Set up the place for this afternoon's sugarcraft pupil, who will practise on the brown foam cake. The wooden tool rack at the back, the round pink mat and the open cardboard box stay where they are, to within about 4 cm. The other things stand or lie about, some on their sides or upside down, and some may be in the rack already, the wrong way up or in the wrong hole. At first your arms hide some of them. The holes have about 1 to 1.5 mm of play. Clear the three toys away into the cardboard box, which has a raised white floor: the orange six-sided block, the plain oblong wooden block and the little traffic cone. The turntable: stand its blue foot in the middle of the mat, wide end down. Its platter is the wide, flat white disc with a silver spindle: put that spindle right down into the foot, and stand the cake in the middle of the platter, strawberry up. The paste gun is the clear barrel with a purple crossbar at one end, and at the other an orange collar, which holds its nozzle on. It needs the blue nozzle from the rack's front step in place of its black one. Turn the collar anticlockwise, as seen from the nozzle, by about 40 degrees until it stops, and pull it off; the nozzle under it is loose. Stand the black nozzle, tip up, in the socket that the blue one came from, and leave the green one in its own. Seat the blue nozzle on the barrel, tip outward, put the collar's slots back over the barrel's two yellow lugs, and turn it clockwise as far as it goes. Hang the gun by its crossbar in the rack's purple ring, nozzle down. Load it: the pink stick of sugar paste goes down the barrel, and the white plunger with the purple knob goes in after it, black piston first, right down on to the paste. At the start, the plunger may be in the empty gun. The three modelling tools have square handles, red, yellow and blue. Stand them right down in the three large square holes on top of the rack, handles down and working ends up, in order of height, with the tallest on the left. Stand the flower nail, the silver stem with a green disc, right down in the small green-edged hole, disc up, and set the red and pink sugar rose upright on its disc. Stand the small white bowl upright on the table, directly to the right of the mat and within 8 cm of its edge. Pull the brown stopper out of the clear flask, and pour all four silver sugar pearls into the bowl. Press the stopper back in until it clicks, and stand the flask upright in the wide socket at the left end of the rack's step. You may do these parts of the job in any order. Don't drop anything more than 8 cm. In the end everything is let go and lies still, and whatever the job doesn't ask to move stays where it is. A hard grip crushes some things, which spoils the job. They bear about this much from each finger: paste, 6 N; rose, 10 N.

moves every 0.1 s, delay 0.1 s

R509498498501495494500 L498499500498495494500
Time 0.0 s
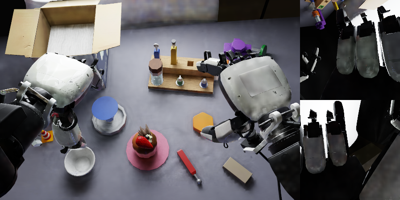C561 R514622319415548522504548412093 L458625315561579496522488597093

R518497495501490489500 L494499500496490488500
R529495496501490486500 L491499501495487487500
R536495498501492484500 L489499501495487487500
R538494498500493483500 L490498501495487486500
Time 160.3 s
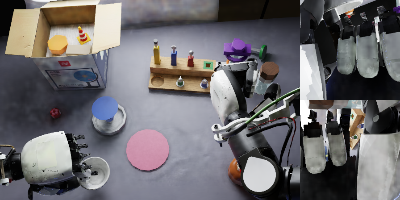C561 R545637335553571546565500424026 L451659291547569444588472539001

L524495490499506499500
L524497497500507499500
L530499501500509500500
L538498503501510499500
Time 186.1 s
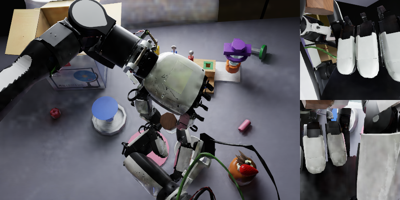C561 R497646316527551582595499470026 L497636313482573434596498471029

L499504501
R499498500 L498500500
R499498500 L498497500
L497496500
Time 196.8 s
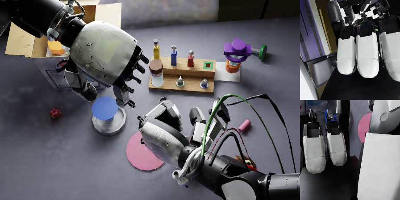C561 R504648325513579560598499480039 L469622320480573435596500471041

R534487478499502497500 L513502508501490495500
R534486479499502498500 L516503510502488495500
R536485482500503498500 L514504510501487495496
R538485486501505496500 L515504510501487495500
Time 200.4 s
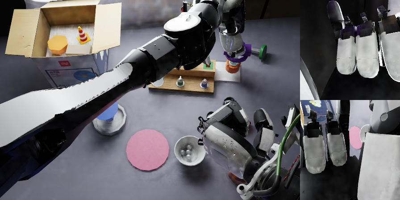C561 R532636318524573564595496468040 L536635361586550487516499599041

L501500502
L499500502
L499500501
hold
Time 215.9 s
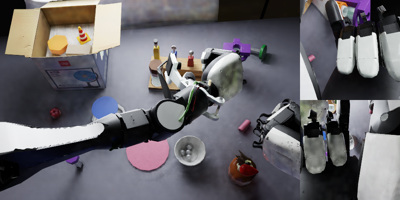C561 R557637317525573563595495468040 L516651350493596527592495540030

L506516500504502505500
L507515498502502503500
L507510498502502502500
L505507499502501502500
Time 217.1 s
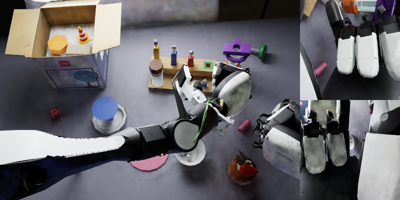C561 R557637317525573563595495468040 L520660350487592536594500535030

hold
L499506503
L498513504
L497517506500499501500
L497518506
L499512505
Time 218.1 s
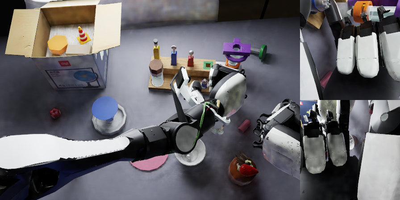C561 R557637317525573563595495468040 L519666353486592536593500537017

L501501499
hold
hold
L500497500
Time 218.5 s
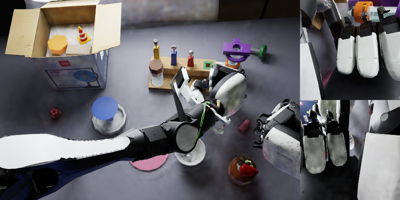C561 R557637317525573563595495468040 L519667353485592536593500537013

L499492501500499500490
L499484500
L501476500
L501482501
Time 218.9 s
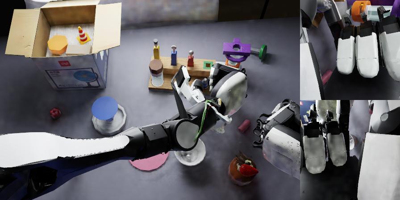C561 R557637317525573563595495468040 L519664352484592535593502537013

L501492500
hold
hold
hold
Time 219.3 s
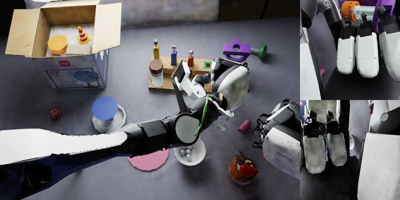C561 R557637317525573563595495468040 L520660353486593535593500538013

hold
hold
hold
hold
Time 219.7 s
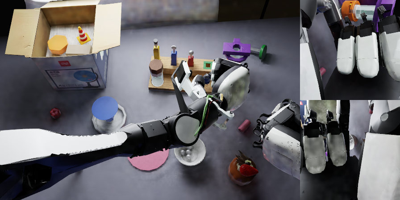C561 R557637317525573563595495468040 L520660353485592535593500537013

L487495493500499499490
L475490486500498499490
L472489485501497499490
L470493484501497499490
L470496481500498499490
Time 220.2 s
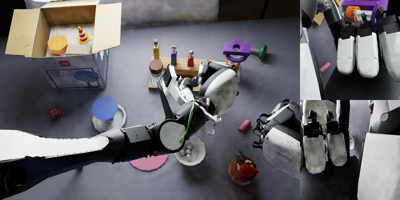C561 R557637317525573563595495468040 L511657349485592536592499540013

L474499481500498499490
L472503483
L471507482501498499490
L473508484501498499490
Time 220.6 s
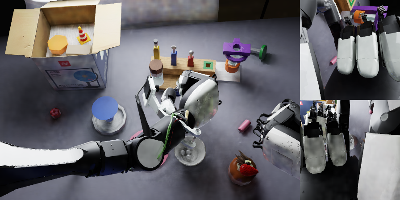C561 R557637317525573563595495468040 L500658342486593535591498542013

L477510487
L482510490501498500490
L485511492
L488509493
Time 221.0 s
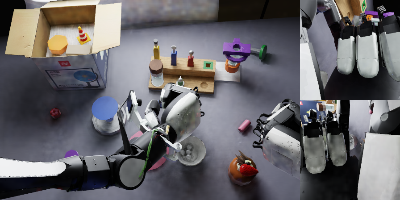C561 R557637317525573563595495468040 L492662337486593535589497545013

L491507494501499500490
L493504496
L496505497
L499506499
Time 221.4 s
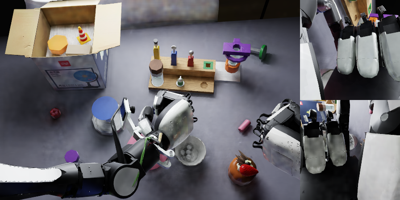C561 R557637317525573563595495468040 L488665335485592535589497546013

L499508499
L498508500
L500508499
L500505500
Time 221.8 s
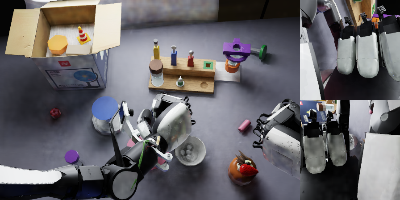C561 R557637317525573563595495468040 L487667335485592535589497546013

L501502500
hold
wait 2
L500503501
L500505501
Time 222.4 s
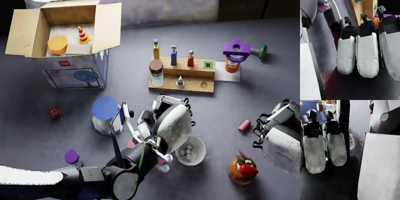C561 R557637317525573563595495468040 L487668335485592535589496546013

L500504501
L500503500
hold
hold
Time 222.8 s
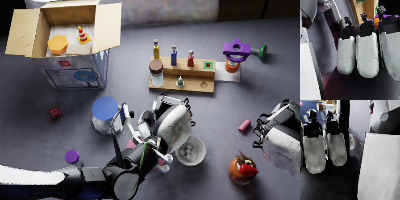C561 R557637317525573563595495468040 L487669335485592536589496546013

hold
hold
L500501500500500499519
L500501500500500499519
L500501500500500500516
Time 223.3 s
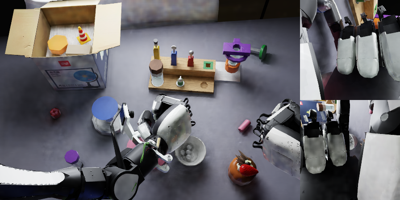C561 R557637317525573563595495468040 L487669335486592536588495546015

L500500500500500500509
L501499500500501500507
L501499500500500500505
L500499500500500500505
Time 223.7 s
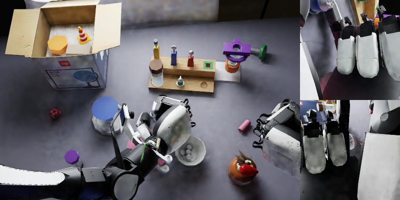C561 R557637317525573563595495468040 L487670335486592536589496546022

hold
L499493502
L498487502
L498479503
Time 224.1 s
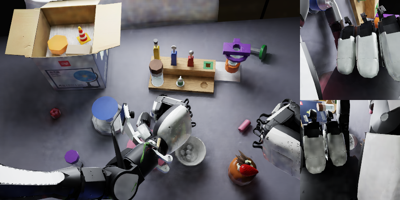C561 R557637317525573563595495468040 L488669335486592535589496546023

L497475503
L498484501
L499494499
hold
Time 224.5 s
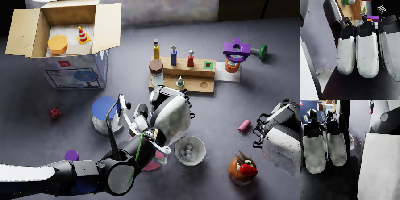C561 R557637317525573563595495468040 L486661336486592536589495546023

hold
hold
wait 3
R494493512494498502506
R489486524488498503506
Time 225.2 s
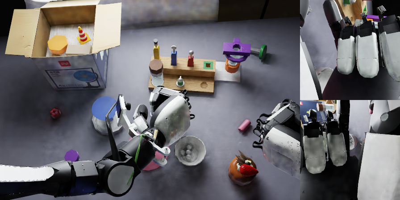C561 R556638317523576561595495470040 L486661336486592536589495546023

R495478530493500500506
R499475536494501501513
R494482536490500502512
R497482535494502502510
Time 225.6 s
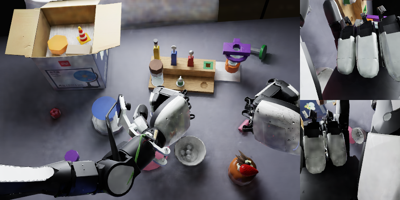C561 R551634325516587547597494476046 L487661336486592536589495546023

R493483540494501504518
R486487541491499505517
R485489534493499505513
R481493533492497505516
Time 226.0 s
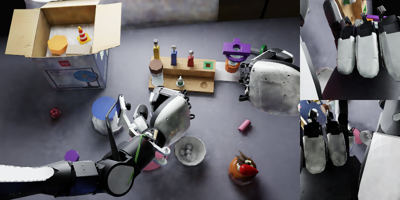C561 R550631337514593534597494476059 L486661336486592536589495546023

R479500533488496505513
R482500529491496504510
R483503530491497504507
R484508527489497503506
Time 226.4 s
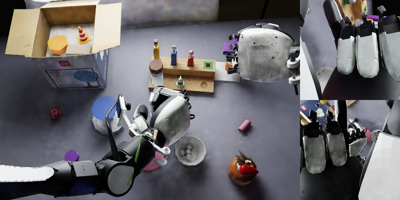C561 R544631347507597522598497480068 L486661336486592536589495546023

R484509527490497503505
R486509523492497502500
R489509517493498502500
R491508514494498501500
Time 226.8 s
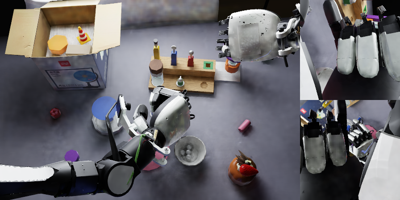C561 R540634356503599510599499484070 L486661336486592536589495546023

R494507511495499501500
R494506509496499501500
R495505507497499501500
R496506506497499500500
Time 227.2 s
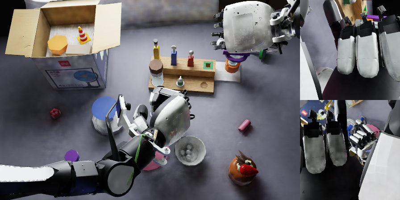C561 R538636360501600504599500485070 L486661336486592536589495546023

R496506506497499500500
R496505506497499501500
R497504504
R499503502
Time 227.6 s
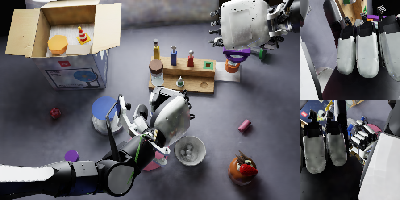C561 R537637362499600500599501486070 L486661336486592536589495546023

hold
hold
hold
R499507500
R499514501
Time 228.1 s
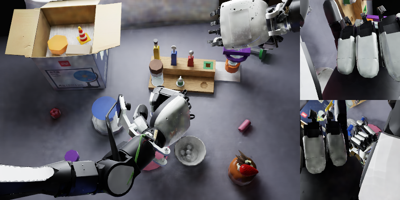C561 R537638363499600500599501486070 L486661336486592536589495546023

R499520500499501499500
R499521500
R499514500
R500509500
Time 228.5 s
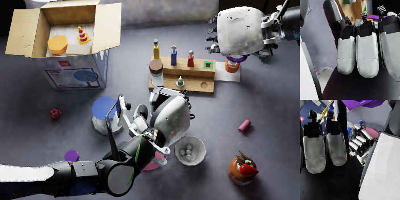C561 R536644363499600499599501486070 L486661336486592536589495546023

R500504500500500500476
R501501501500501500476
R501500501500501500483
R500500501500500500492
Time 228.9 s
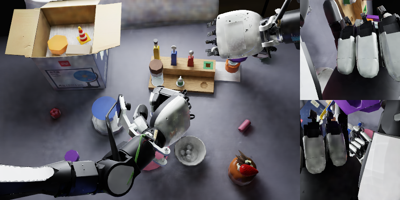C561 R536646363499600499599500486059 L486661336486592536589495546023

R500500500500500500492
R500500500500500500492
R500495500
R500490499
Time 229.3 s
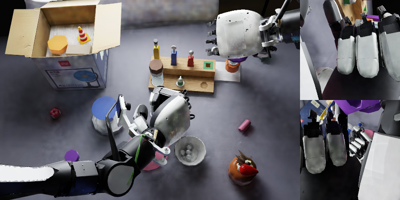C561 R536646363499600499599500486059 L486661336486592536589495546023

R499482499
R499475500
R500481502
R500490502
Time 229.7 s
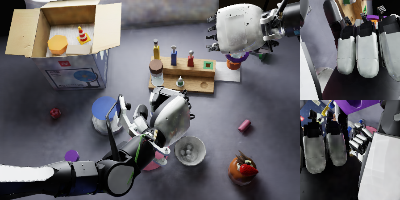C561 R536641363500600498599499486059 L486661336486592536589495546023

R501498500
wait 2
R502495499498500501490
R502492498497500502490
R500490500
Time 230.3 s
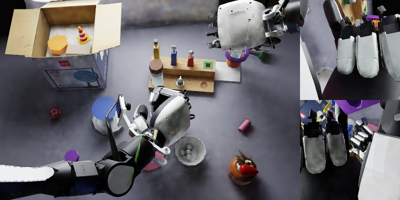C561 R536639362499600497599500486059 L486661336486592536589495546023

R500491501
R499493501
R500494500
R500494500
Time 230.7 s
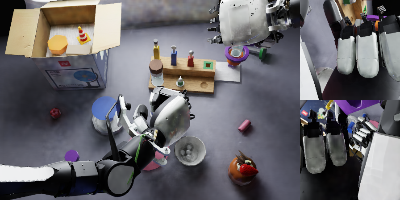C561 R536636362498600496599501486059 L486661336486592536589495546023

R500493500
R499494500
R499495500
hold
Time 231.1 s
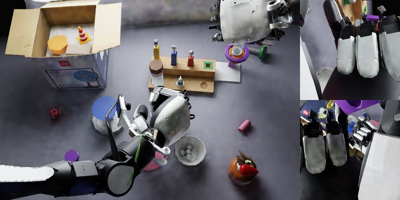C561 R537635362498600497599501486059 L486661336486592536589495546023

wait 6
R500495500
R500491500
R500488500
R500487500
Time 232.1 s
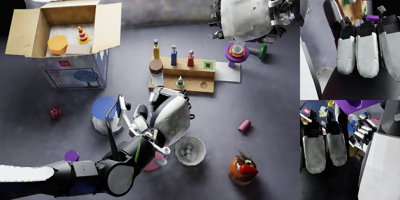C561 R537632362498600496599501486059 L486661336486592536589495546023

R500483501
R500480501
R500475501
R500471502
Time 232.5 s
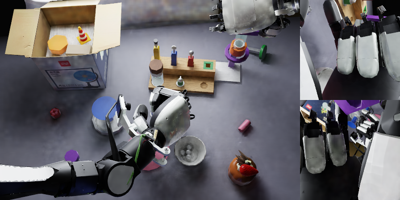C561 R536626362498600496599501486059 L486661336486592536589495546023

R500480502
R499491502
hold
hold
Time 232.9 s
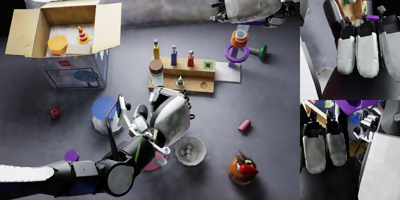C561 R536620362498600497599502486059 L486661336486592536589495546023

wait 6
R493499487494502498490 L497497497495498496500
R486497473487503496490 L495494493490496492500
R482494474490500498490 L493491494492496493500
R478491474490500499490 L492489495492496493500
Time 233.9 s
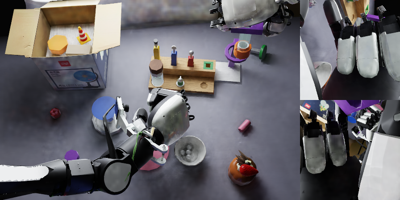C561 R535621356501599484598496481059 L486661334491596527587495549023

R481494470487502496490 L493491492489495490500
R484495477491501497490 L494491493491497492500
R481495475490500497490 L494491493492496493500
R481496470487502496490 L495491491489495491500
